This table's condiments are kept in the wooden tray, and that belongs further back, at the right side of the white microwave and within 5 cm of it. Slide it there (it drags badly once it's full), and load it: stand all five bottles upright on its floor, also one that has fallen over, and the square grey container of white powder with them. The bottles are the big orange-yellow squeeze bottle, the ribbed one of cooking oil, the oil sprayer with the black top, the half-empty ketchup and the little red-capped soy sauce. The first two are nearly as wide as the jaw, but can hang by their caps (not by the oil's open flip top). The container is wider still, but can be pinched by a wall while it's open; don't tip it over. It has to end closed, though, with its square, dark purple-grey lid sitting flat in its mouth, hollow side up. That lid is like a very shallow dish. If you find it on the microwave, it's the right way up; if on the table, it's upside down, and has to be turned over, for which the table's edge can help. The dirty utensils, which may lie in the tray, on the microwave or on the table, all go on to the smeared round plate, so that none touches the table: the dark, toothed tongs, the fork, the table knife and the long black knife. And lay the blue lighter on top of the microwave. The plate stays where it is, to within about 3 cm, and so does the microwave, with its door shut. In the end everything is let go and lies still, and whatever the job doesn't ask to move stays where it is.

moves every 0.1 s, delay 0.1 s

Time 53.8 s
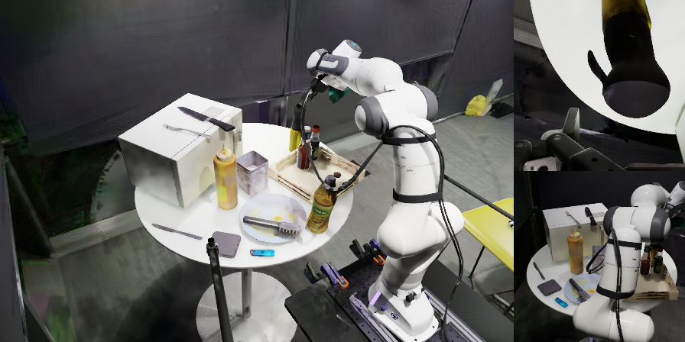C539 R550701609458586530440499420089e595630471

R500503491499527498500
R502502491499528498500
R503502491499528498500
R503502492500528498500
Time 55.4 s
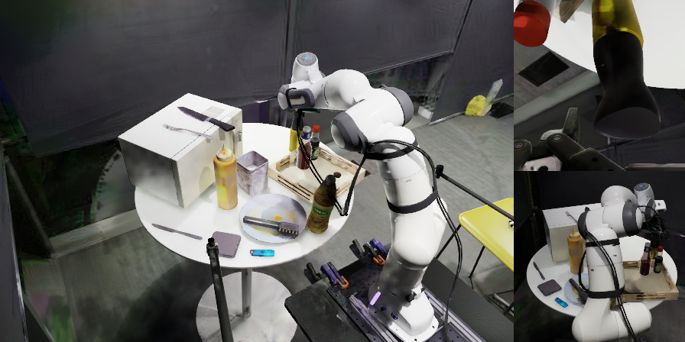C539 R546707606502587549401496511089e577631461

R506514516500504496500
R505509513500503497500
R502503511501502498500
R499500508
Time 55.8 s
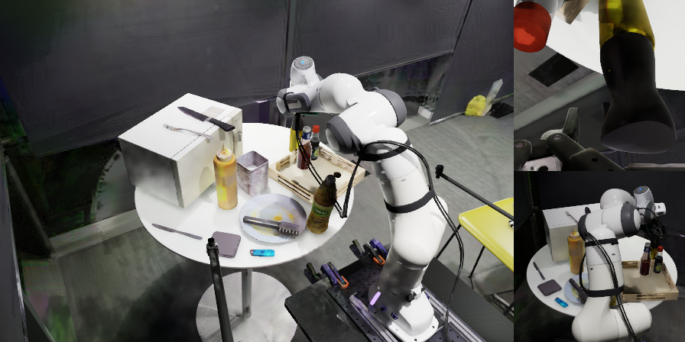C539 R548711608506587549401499514089e574634463

R498498506
R498497506501501499460
R498498506500501499460
R499499505500501499460
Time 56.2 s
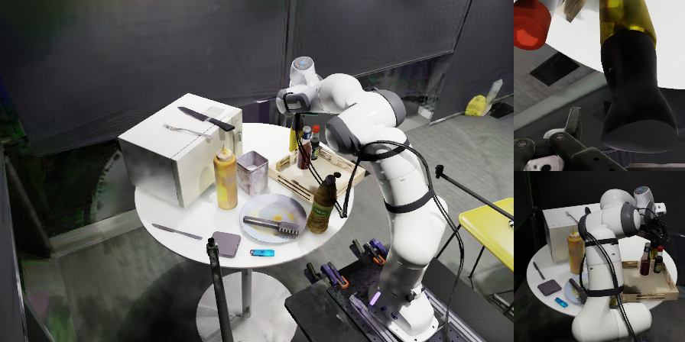C539 R548711609506587549401499514081e574634464

R500500503500501499460
R501501501499501499460
R501501500499501499460
R501501499499500499460
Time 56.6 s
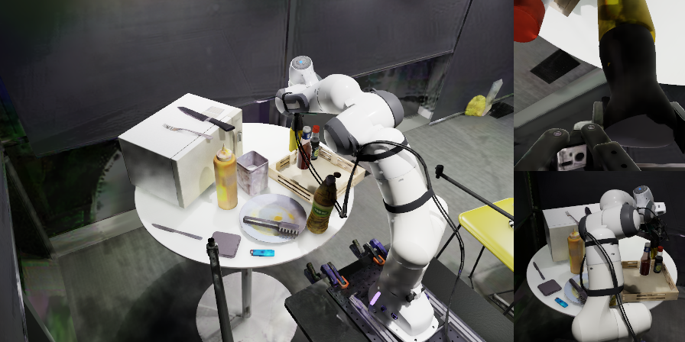C539 R547711610507586550401499515054e573635465

R501501499499500499460
R502501498500500499460
R502501498
R502501498
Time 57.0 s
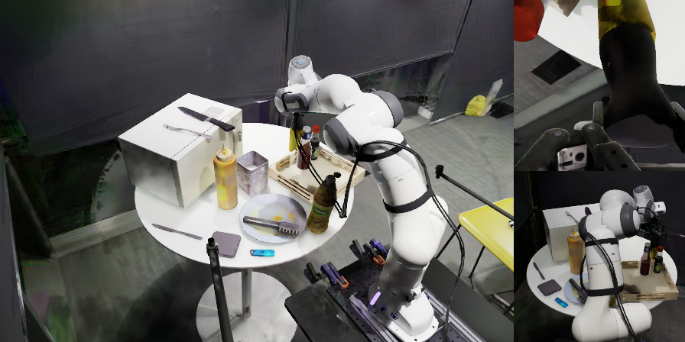C539 R547711610507587550401500515053e573636465

R502501498
R502501498
R502496498
R502491498
R501483498
R500475498
R499461499
R497448500
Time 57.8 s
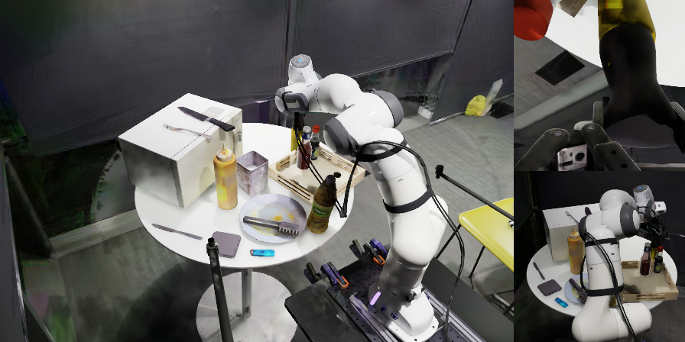C539 R548710610509587548401502515053e573635465

R496444499
R495446498
R496459498
R496471498
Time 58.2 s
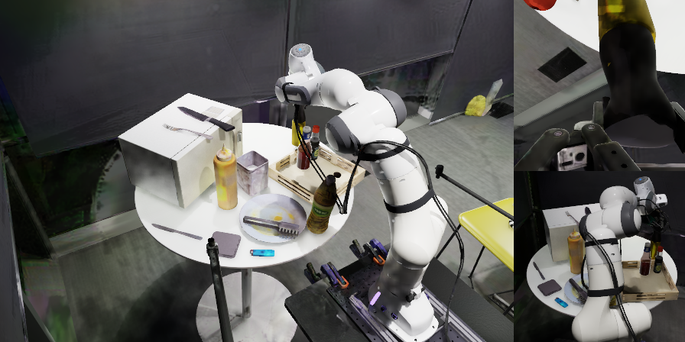C539 R549700610510587548401502516053e574634464

R496480498
R496484499
R496484499
R496485499
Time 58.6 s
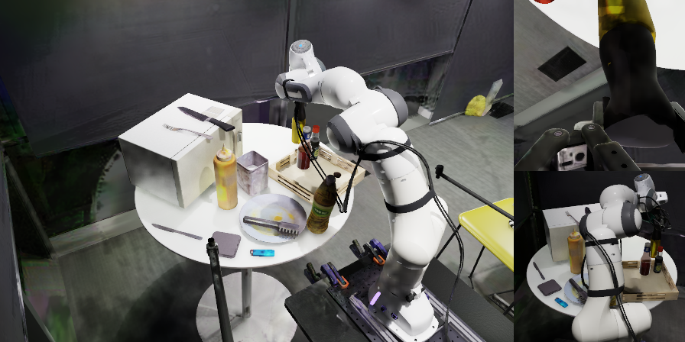C539 R548697610509587549401502516053e575633464

R497488498
R499493498
R500498498
R500502499
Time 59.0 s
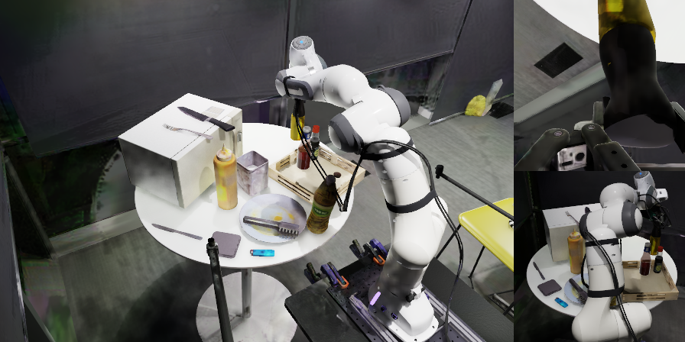C539 R547693610508586550401500515053e576632463

R500504499
R500504499
R500503500
R500503500
R500502500
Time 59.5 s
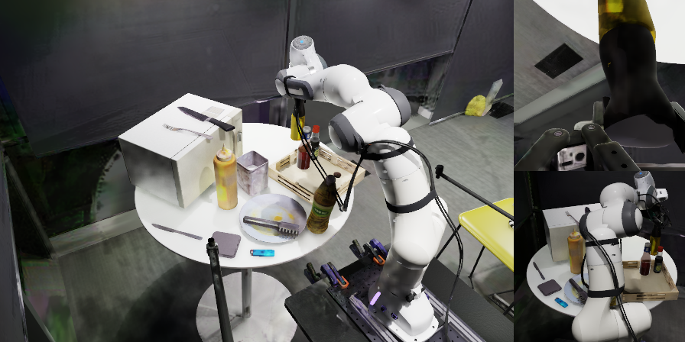C539 R548693610508586550401501515053e576632463

hold
hold
hold
hold
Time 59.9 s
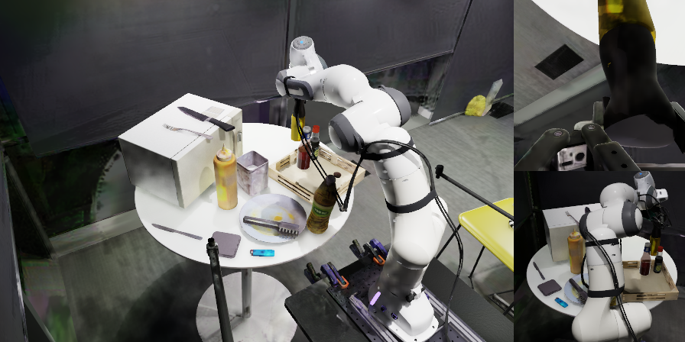C539 R548694610508587549401501515053e576632463

hold
R505492503
R511483505500501501490
R525478508500503501490
R538474511500505500490
R544475511499505500490
R548479506499507499490
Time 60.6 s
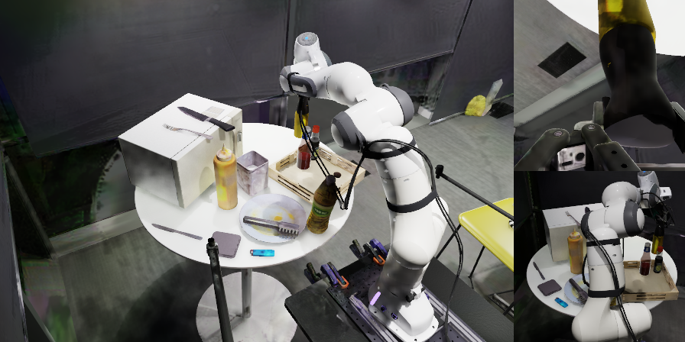C539 R554689611509586550402499518053e578631463

R548482501499508499490
R548485497499510499490
R535490495499508500490
R533495486499509501490
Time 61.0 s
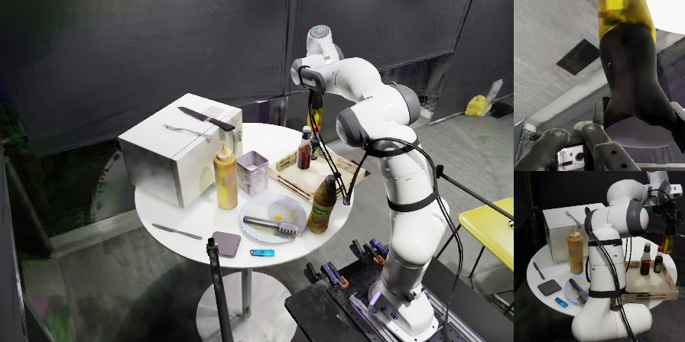C539 R568684613514586549404500526053e582629463

R534497478498511501490
R538498470498514501490
R529498473498510501490
R522499465499507501490
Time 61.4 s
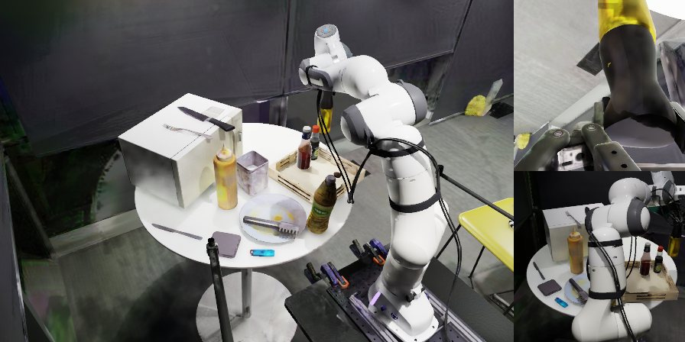C539 R578683610520586547407501537053e584626460

R518501458499505502490
R517503451499505502490
R511503461499503503490
R500505460500495504490
